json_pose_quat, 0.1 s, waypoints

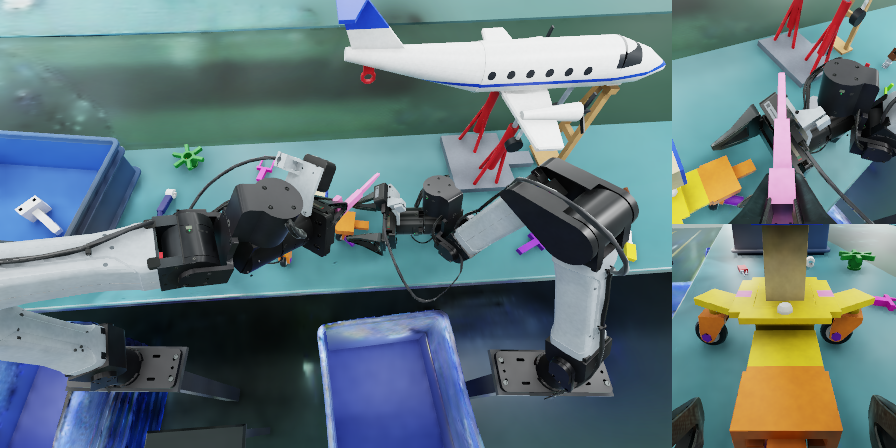R 290 -35 64, 9 98 -17, 100 -9 1, 83. L 214 0 242, 63 -63 -45, -57 -77 28, 10. Camera -85 -3 714, 49 1 -87, 1 -100 -1
{"right": {"position": [0.290, -0.035, 0.064], "rotation": [0.432, -0.562, -0.520, -0.476], "gripper": 0.083}, "left": {"position": [0.214, 0.000, 0.242], "rotation": [0.276, 0.827, -0.197, 0.449], "gripper": 0.010}}

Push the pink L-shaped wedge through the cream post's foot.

{"right": {"position": [0.292, -0.028, 0.060], "rotation": [0.433, -0.561, -0.522, -0.475], "gripper": 0.084}, "left": {"rotation": [0.277, 0.827, -0.200, 0.446], "gripper": 0.000}}
